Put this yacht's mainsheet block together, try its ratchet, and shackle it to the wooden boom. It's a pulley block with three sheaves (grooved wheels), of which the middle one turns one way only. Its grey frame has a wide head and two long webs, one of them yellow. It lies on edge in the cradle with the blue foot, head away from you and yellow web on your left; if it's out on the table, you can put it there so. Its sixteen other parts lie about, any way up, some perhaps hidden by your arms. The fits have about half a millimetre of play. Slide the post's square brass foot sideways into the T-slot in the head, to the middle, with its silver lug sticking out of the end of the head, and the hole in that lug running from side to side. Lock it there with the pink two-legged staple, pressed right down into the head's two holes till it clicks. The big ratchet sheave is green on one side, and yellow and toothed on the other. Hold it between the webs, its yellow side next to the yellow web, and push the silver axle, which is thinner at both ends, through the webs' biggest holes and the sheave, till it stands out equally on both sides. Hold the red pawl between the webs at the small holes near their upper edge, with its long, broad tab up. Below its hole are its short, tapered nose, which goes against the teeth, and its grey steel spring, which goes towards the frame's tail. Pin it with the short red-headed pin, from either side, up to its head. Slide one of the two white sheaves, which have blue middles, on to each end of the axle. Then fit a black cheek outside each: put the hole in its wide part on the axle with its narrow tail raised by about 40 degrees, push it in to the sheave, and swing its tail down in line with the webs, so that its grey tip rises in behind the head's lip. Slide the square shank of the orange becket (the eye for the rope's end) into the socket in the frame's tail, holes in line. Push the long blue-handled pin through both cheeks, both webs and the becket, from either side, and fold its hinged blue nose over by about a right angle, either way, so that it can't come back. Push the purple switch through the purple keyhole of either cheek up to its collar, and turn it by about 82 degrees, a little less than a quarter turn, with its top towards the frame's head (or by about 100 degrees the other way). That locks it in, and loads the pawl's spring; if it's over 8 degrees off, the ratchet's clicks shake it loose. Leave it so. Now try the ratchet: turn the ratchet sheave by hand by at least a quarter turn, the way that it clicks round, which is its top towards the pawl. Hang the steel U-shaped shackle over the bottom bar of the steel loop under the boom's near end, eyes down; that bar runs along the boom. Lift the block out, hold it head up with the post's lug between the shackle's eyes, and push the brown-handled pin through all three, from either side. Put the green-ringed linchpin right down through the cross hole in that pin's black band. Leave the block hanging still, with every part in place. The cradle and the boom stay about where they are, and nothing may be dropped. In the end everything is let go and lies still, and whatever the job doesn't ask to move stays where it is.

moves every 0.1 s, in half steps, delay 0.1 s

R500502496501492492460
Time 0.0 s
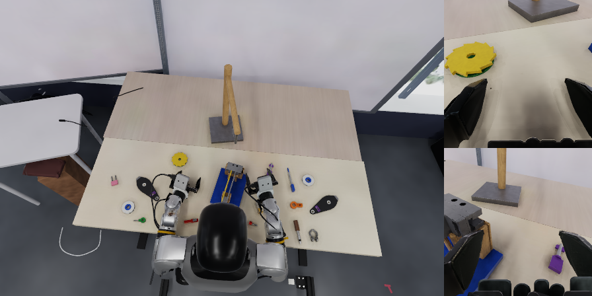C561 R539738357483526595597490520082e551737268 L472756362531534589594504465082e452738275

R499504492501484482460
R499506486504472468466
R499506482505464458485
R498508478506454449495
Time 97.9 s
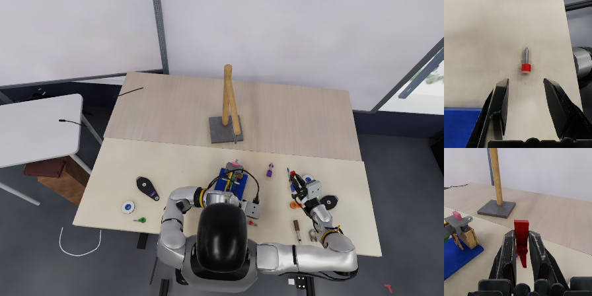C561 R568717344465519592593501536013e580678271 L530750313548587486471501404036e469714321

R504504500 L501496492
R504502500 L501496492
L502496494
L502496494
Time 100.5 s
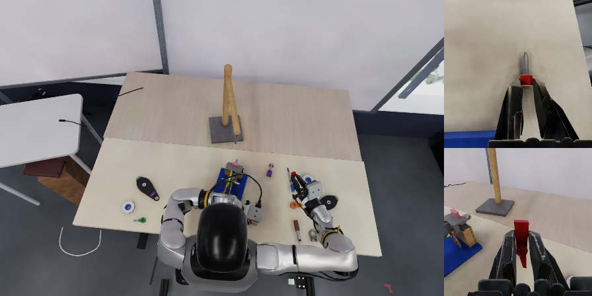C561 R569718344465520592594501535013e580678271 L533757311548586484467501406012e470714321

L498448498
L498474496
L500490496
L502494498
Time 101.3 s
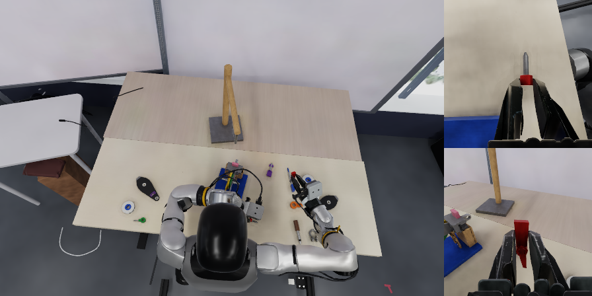C561 R569718344465520592594501535013e580678271 L532750311548586483467500406012e470711323

hold
L492476503502500500490
L484454507506500498490
L471420512510500495490
L463400517514500495490
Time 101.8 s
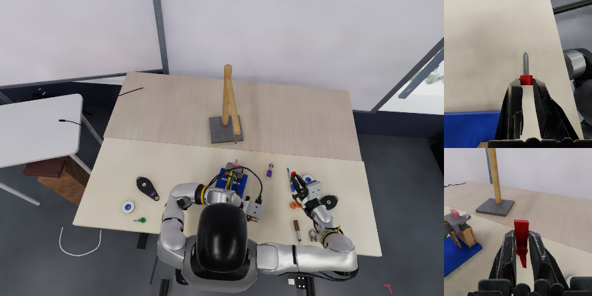C561 R569718344465520592594501535013e580678271 L531744312549586484466503406012e469708324

L457384519516500493490
L453382519516500493490e457400517
R470498496507488508490 L442382524521500488490
R441496494511476513490 L434382529527504484490
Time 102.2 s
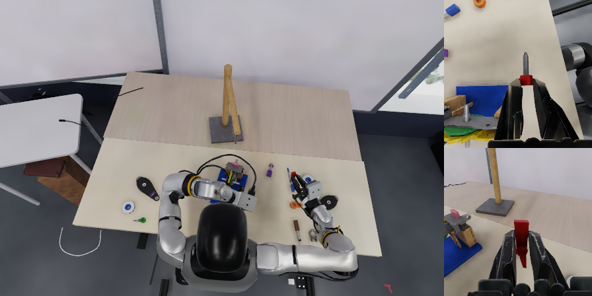C561 R569718344465520592594501535013e580679271 L523724317553585495466516407012e462695326

R395488490522458520490 L425406544540506477490
R365482486528446526490 L424428560554506472490
R346478481532438530490 L434464557556508472490e363508408
R344478479534438530490 L446484552554510474490e388526396
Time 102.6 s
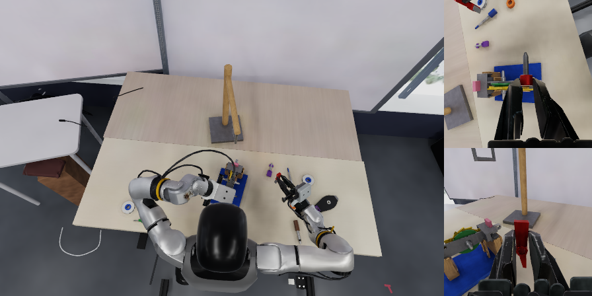C561 R552717343443503582582509556013e582689272 L508709325563576515469542415012e441685318

R348482479534438528490 L457502545550510476490
R352486477532440526490 L465508543549510478490
R360494476530442524490 L473526544549508480490
R366504474528442522490 L475540546549508480490
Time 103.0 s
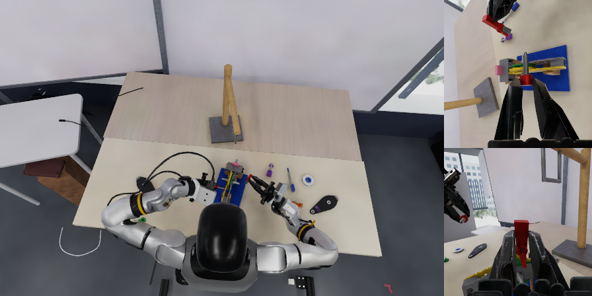C561 R525714340420474555555508583013e579708279 L499712332573561530474566429012e425690300

R414528478521460515490 L481574545545504483490
R461546483512478505490 L487602539539504487490
R493542488508492501490 L496604528529502492490
R499528492504494502490 L495598520522502498490
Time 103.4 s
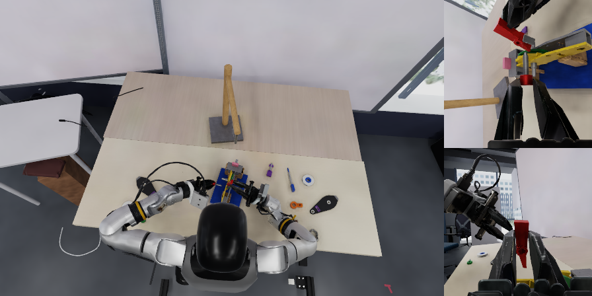C561 R511720337413463533535503594013e571721286 L497724339581542541483583447012e423698294

R500508496 L501568508512500501490
R498498496 L506544500506500504490
R494492494 L504524496
R494492496 L498516498
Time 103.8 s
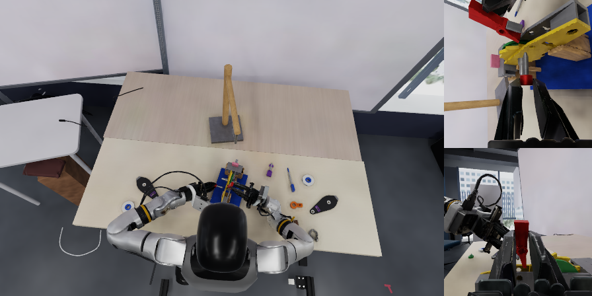C561 R512723337413463533534502594013e569723286 L499733341582537544484588455012e424707294

R494490494 L496510498
R494490494 L496510498
R494490496 L496510498
R496494498 L496508498
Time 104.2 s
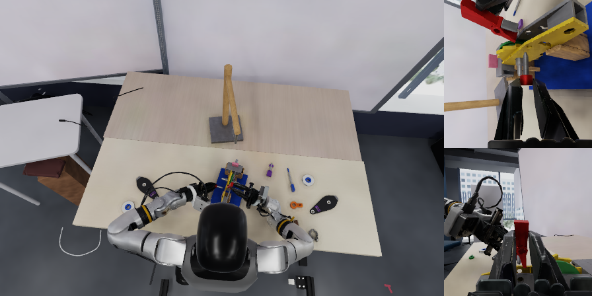C561 R511723336413462532534502594013e569723286 L499734341581538544483588455012e425707294

R496496498 L496508498
R498496498 L498506498
L498504500
hold
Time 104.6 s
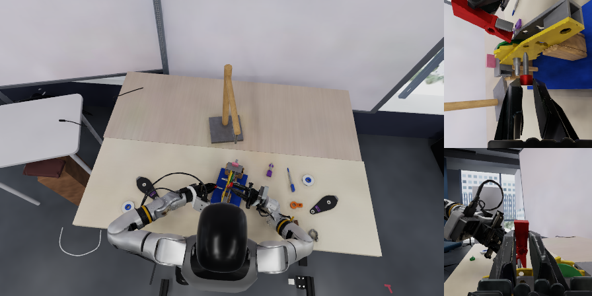C561 R511722336413461531533502594013e569723286 L499735341581538544483588455012e425707294

hold
hold
R500508500502502500490
R500514498
R502516500
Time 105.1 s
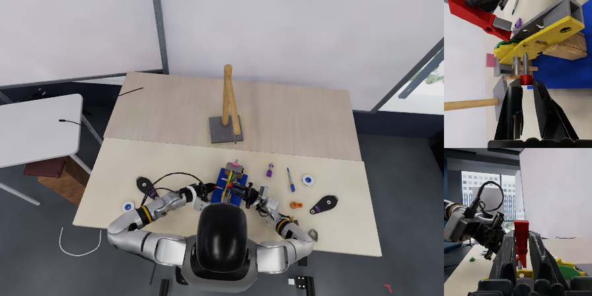C561 R511722336414460531533502594013e568723286 L499735341581538544483588455012e425707294

R502516500
R504510500
R506508500
R508506497
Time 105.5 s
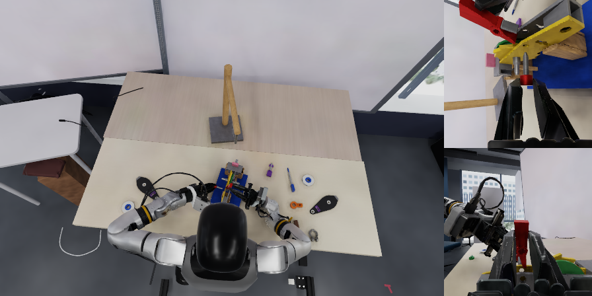C561 R510724336413460531533501594013e567724286 L499735341581538544483587455012e425707294

R510506499
R508506501
R506506502
R500508504495504488490
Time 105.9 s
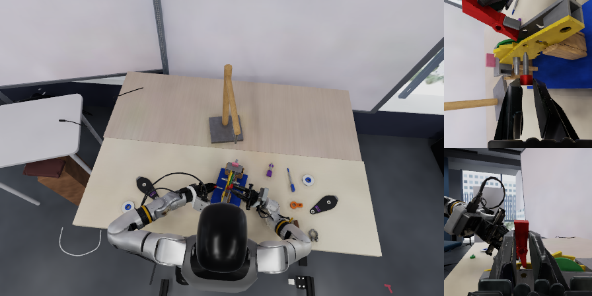C561 R511724335413461530533501594013e568724286 L499735341581539544483587455012e425707294

R494508504490504477490
R486510503488500467490
R480514501485498465490
R482514499488498473490
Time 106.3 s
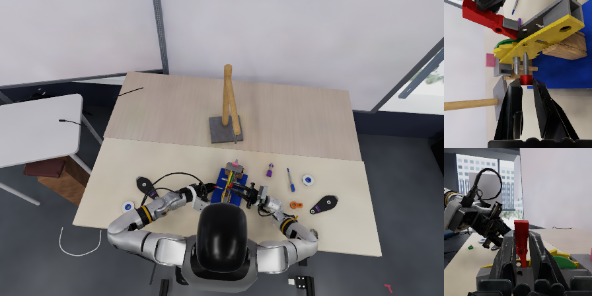C561 R511724336409474533535499594013e572720286 L499735341581539544483587455012e425707294

R488514497491500485490
R494512496494500494490
R500508500
R502504502
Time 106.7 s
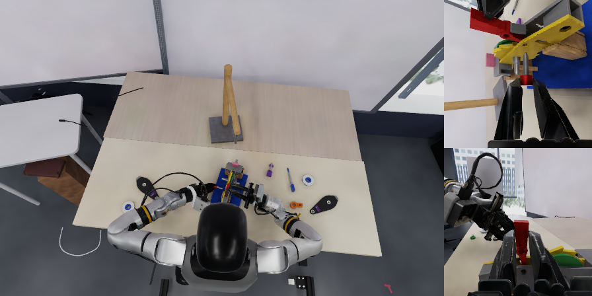C561 R509726336407483533534500594013e574716286 L499735341581539544483587455012e425707294

R502504502
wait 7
R498506500500498496490
R498510500499498492490
R498512500499498492490
R498512500
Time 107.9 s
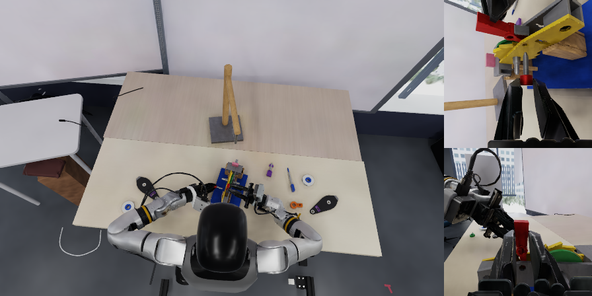C561 R509727336407486533534500594013e574716286 L499735341581539544483587455012e425707294

R498514500
R500516500
R500510500
R500504498
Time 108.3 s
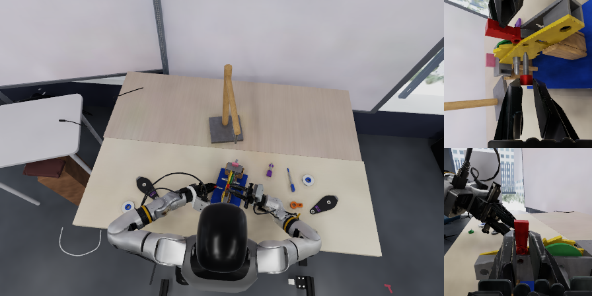C561 R509729337407487534534500594013e573717286 L499735341581539544483587455012e425707294

hold
hold
hold
R498506496506498498490
R498510494512498495490
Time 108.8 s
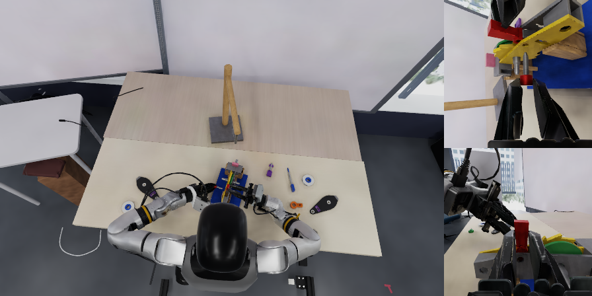C561 R509730337407487534534500594013e573717286 L499735341581539544483587455012e425707294

R500512496514498493490
R500510496512500495490
R500506498508500497490
R500504500
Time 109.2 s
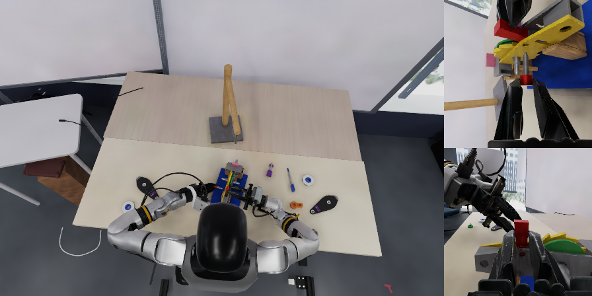C561 R509731336406488532533492594013e572719287 L499735341581539544483587455012e425707294

hold
hold
hold
L506502498500498500490
R502500502500502502490 L510502495
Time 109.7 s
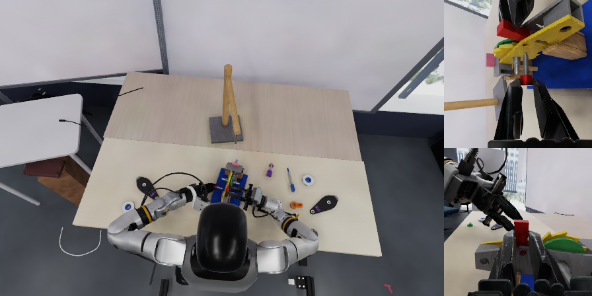C561 R509732336406488532533491594013e572719287 L499735341581539544483587454012e425707294

R500500500 L512500495
L512500493
L512500495
L512498495
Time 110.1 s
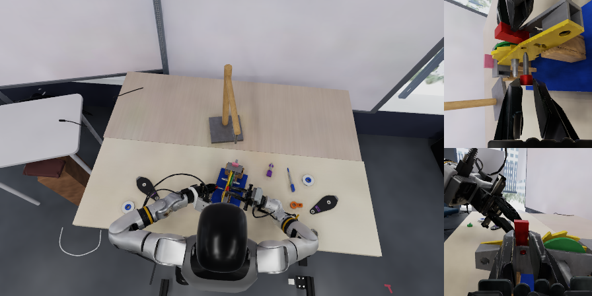C561 R509732336406487532533491594013e572719287 L500736340580539545484587454012e425709294

L510496495
L510494497
L512494497
L512494497
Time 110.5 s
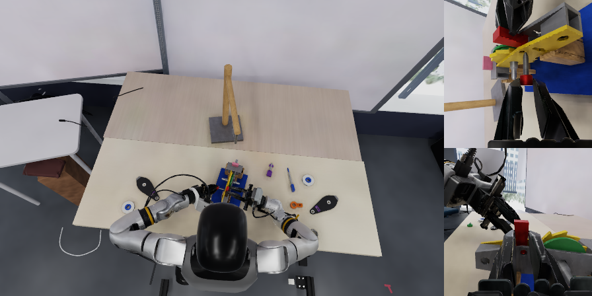C561 R509732336406487532533491594013e572719286 L501736340580540545483587453012e425709294

L514494493
L518494493
L515492491
L515492489500504496490
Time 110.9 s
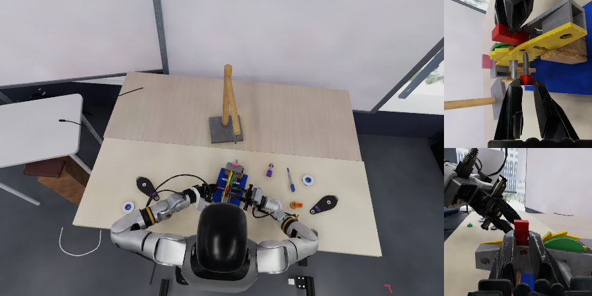C561 R509732336406487532533491594013e572719286 L501737341578540547483587453012e426710295

L515490489500506496490
L513490489502506496490
L513490489502506496490
L515490489502506494490
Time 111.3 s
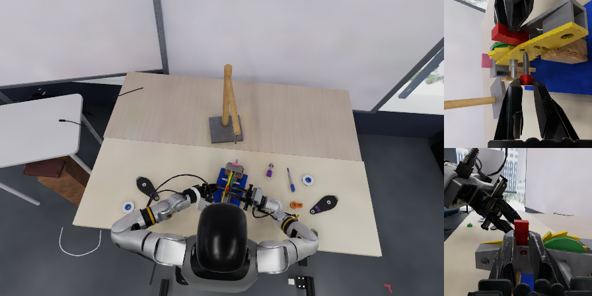C561 R509732336406487532533491594013e572719286 L501737341578541547483587453012e426710295

L513492489500506494490
L513492489500506496490
L511492489500506496490
L513492489502506496490
L513492489502506496490
L513492489502506496490
L513492489500506496490
L513492489500506494490
L513492489500506494490
L511492489502506496490
L511492489500506496490
L507492491500506494490
L502492494500506494490
L500492494500506494490
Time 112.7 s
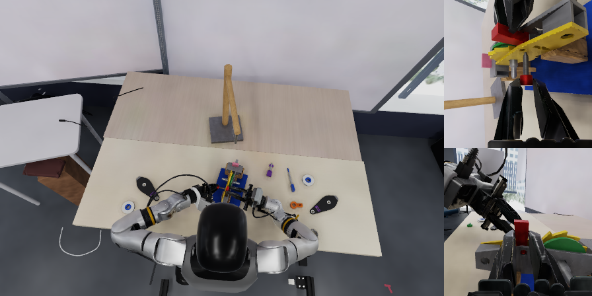C561 R509732336406487532533491594013e572719286 L501737341578541547483587453012e426710295

L496492496500506496490
L492494501
L494496500
L490502505
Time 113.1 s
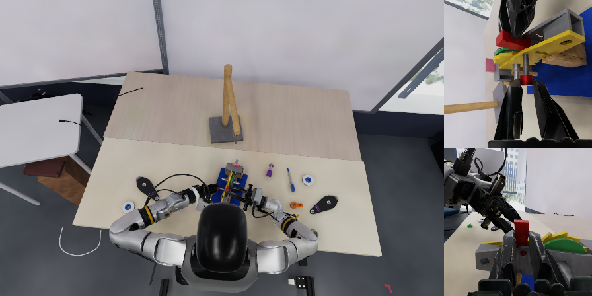C561 R509732336406487532533491594013e572719286 L501735340581538544484587454012e425709294

L492502505
L492502505
L492502505
L492502505
L494504504
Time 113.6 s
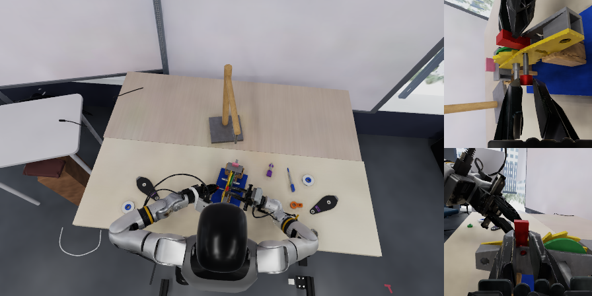C561 R509732336406487532533491594013e572719286 L501735340581538544484587454012e425709294

L496502504
L496502504
L496502504
L496502504
L498502504
hold
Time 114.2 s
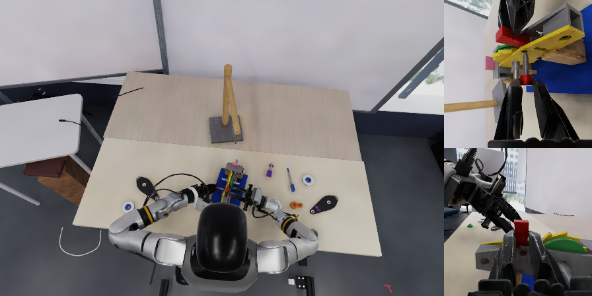C561 R509732336406487532533491594013e572719286 L500735340581538544484587454012e425708294

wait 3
R502500502500502500490 L500498500
R502500502500504500490 L498498502
L498498502
L500498500
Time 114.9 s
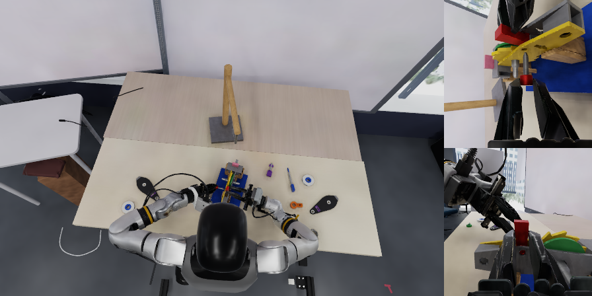C561 R509732336406487533534491594013e572719286 L500736340581539544484587454012e425708294

hold
hold
hold
hold
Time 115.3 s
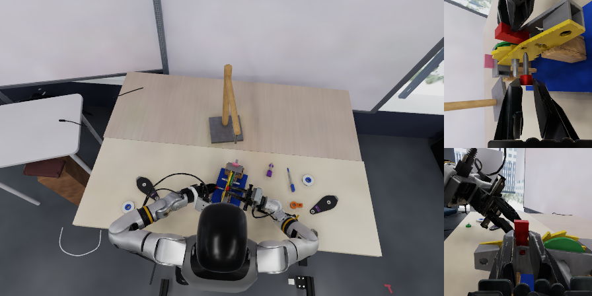C561 R509732336407487533535491593013e572719286 L500736341581539545484587454012e425708294

L502498500500500498490
hold
L504498500
L506500498
L510500497
L510500495
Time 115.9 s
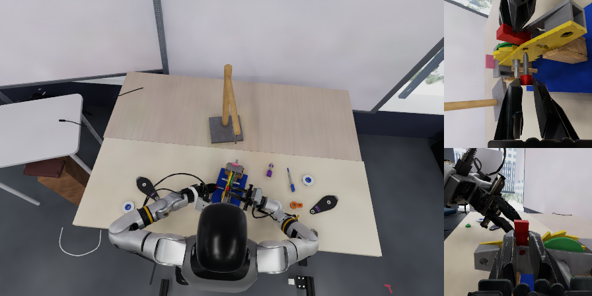C561 R509732336407487534535491593013e572719286 L500735341581538545484587454012e425709294

L510502495
L510504495
L510502495
L510502495
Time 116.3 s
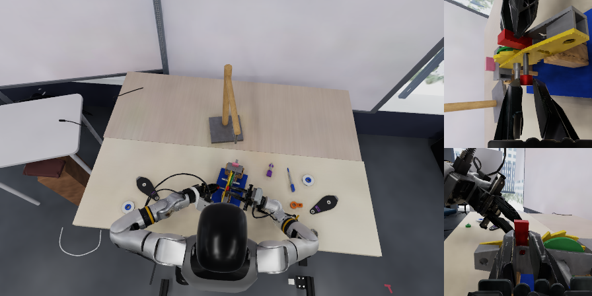C561 R509732336407487534535491593013e572719286 L502735340581538545485587453012e426710295

L510502495
L512500495
L508500497
L506500498
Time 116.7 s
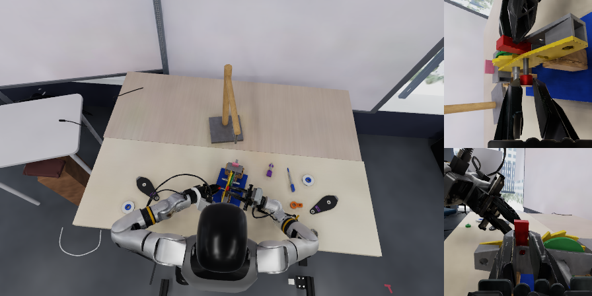C561 R509732336407487534535491593013e572719286 L503735340581539544485587453012e426710295

L504500498
L504500498
L504500498
L504500498
hold
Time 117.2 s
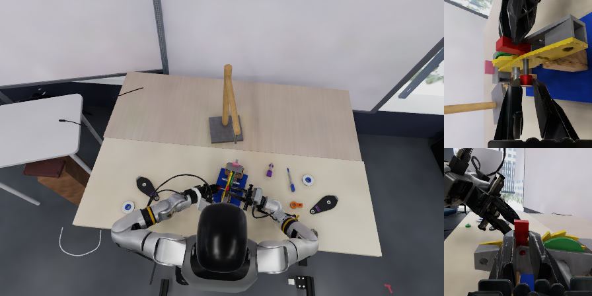C561 R509732336407487534535491593013e572719286 L503735340581539545484587453012e426710295

hold
hold
R500500500500500500514
R500500500500500500508
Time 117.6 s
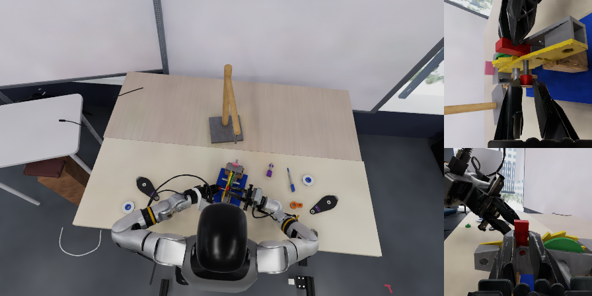C561 R509732336407487534535491593014e572719286 L503735339581538545485587453012e426711295

hold
hold
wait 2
R510502497 L506500500
R520504493 L510500497
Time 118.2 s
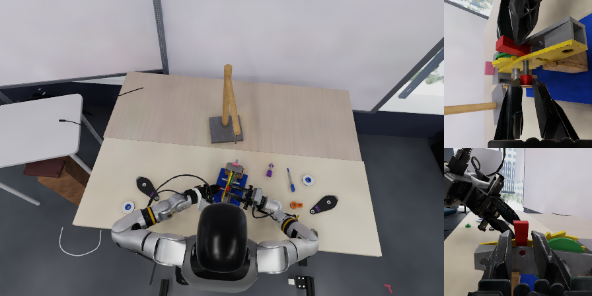C561 R509732336407487534535491593021e572719286 L503735339581538544485587453012e426711295

R529504490 L510500497
R532504494 L506500498
R528504494 L504500498
R524504496
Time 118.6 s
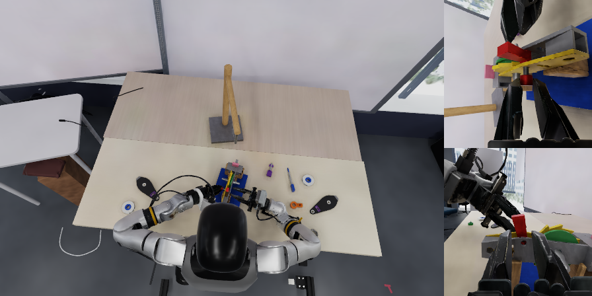C561 R513732334407487533535491593021e573719284 L505735339581538544485587453012e427712296

R522504496 L504500500
R520504499
R514502501 L506500498
R508502503 L508500497
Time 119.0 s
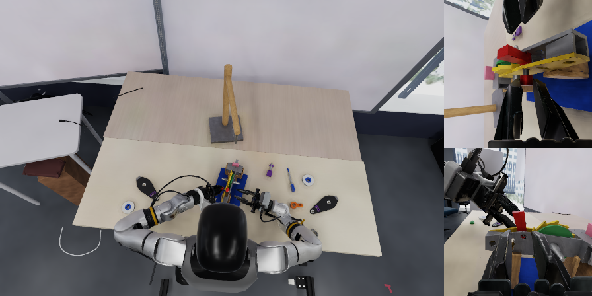C561 R516733333407487533535491593021e574718283 L506735339581538544485587453012e428712296

R506502502 L510500497
R504502502 L510500497
R504502502 L506500498
R504502502
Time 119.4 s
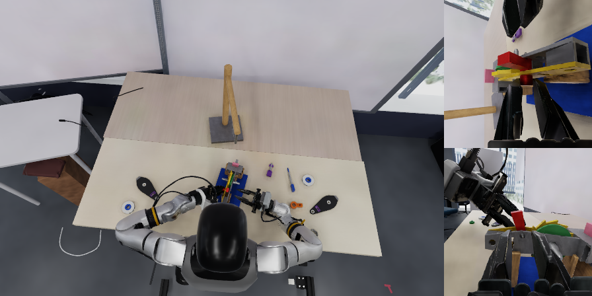C561 R516733333407487533535491593021e574718283 L507735338581538545485587453012e428713297

R504502502
hold
hold
hold
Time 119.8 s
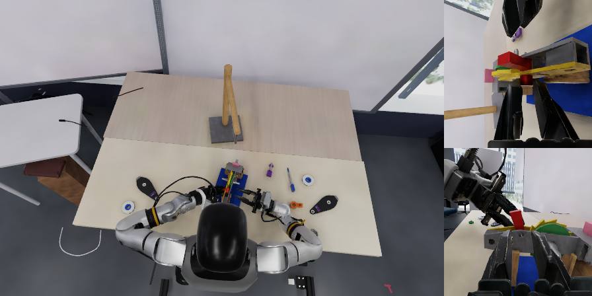C561 R517733333407487534535491593021e574718283 L507735338581538545484587453012e428714297

hold
R522506504492510495540 L500500498498500500514
R543510511485518491540 L500500498498500500507
R580516520471536486539
R606520530463548483520
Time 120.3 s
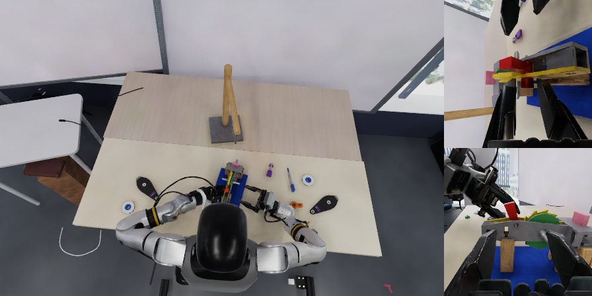C561 R523735334409494541542495591059e576714280 L508735338581538544485587453020e429714297

R625526533454556477508 L498502502
R629526535454558479500
R631530535452558477500 L488498497
R633532534452560477500 L481494491
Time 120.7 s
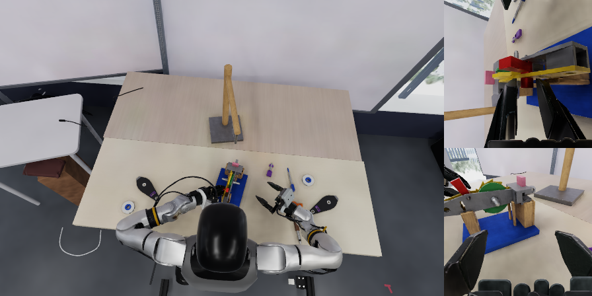C561 R546740339429521567570508571073e582701275 L507735338581539544484587453019e428713296

R637534532452560477500 L467486484
R639534530452560477500 L460480479500498498500
R643536530452562475500 L444486480491488493540
R650536527450562472500 L434492481485482487540
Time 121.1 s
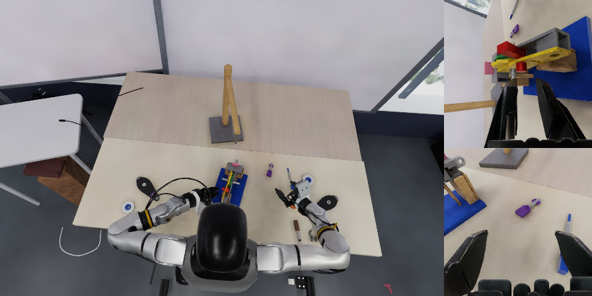C561 R569745345460550577591512540073e582692274 L500734335579540546484586452026e424706292

R638534522454556473500 L409506485474468480540
R627530515456552477500 L391510488470458474521
R599526505467540482500 L367516492464446469508
R580516500475532484500 L357516494461442465500
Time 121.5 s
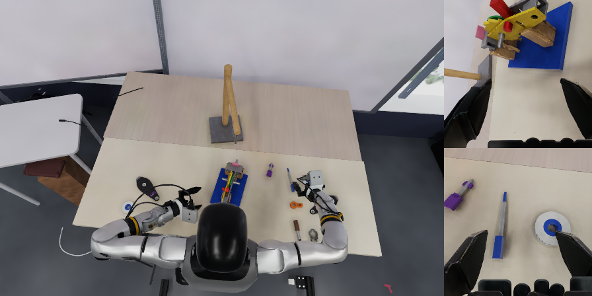C561 R589750350490572568600506508073e582692279 L482737331573542554503577436073e420691284

R552508496485518489500 L349520495459438465500
R530500498493510492500 L341526492455436467500
R516498497498504496500 L339530486456438469500
R510496499 L338532484456440473500
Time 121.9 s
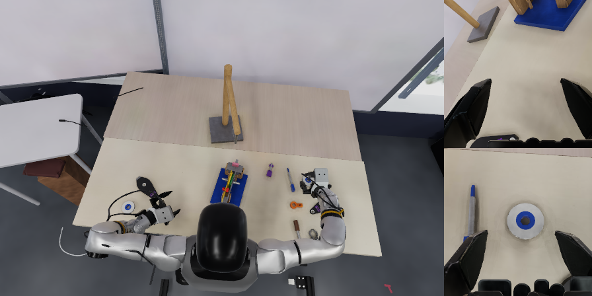C561 R596753350500578562600502498073e582694282 L457742329560544566542553427073e421682284

R508496501 L352528485460446477500
R510496501 L364526484464450481500
R508496501 L368526484465452483500
R502496502 L368528482465454485500
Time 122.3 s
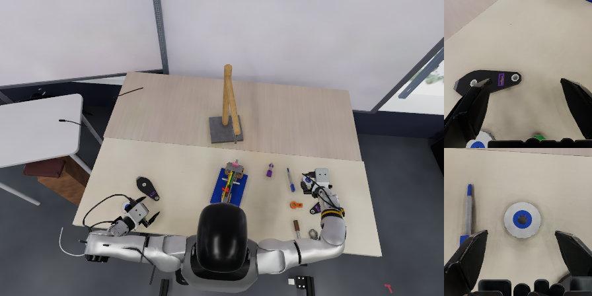C561 R597753349502579562600501497073e582694282 L435747327548552571570526434073e420685281

R500496502 L368526482465454487500
L372526479465456487500
L396520481471464490500
L421514486479472493500e497514482
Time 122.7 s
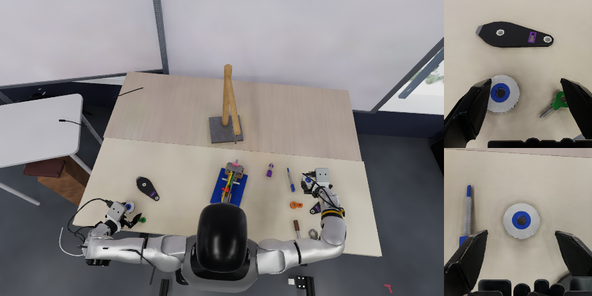C561 R598752350502579562600501497073e582694282 L416751324538560570587505450073e420689279

L451506488488484501500e499506484
L467500492492492505500
L484496501496500506500
L484502495496500506500
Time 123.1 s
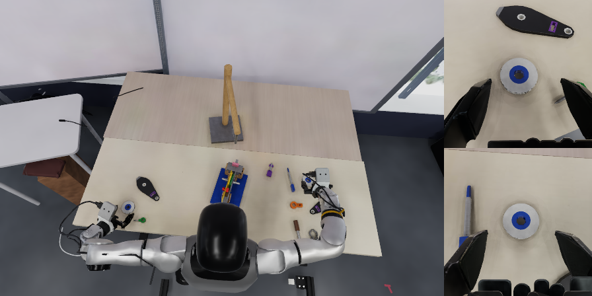C561 R598752350502578562600500497073e582694282 L410752324533563570591498458073e419690277

L483502491496500506500
L483502491496500506500
L489502493496500506500
L494502494
